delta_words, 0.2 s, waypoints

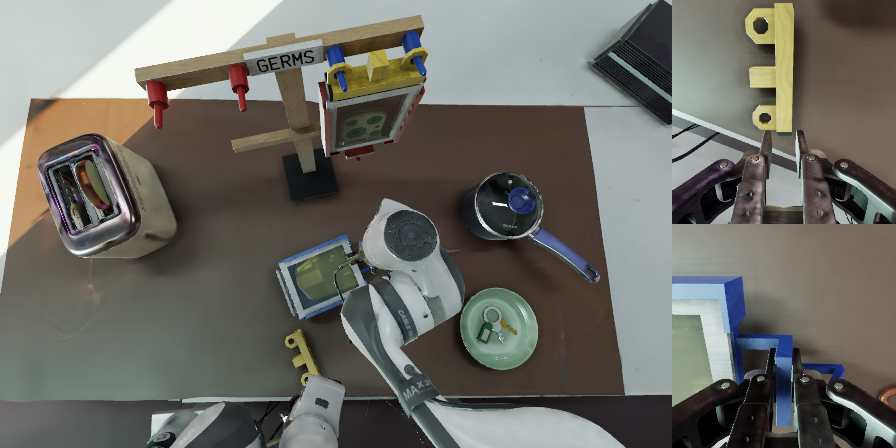R 92 703 35, -5 100 -2, 92 5 38, 12. L -34 682 -267, -1 100 0, 91 1 42, 24. Camera 763, 2 99 15, 100 -2 0

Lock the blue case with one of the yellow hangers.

R left 1 down 8 tipaway 0 close 12 L right 0 tipaway 0 close 1
